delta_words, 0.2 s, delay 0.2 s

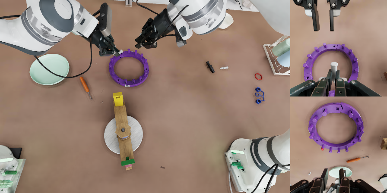R 24 497 456, -63 78 -2, 4 1 -100, 28. L -69 540 432, 59 81 2, 4 -1 -100, 10. Camera 706, 10 92 39, 99 -10 0

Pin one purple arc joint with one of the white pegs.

R left 1 down 13 near 5 tipnear 1 tipleft 1 close 1 L right 9 down 6 away 13 ccw 1 tipright 2 close 10
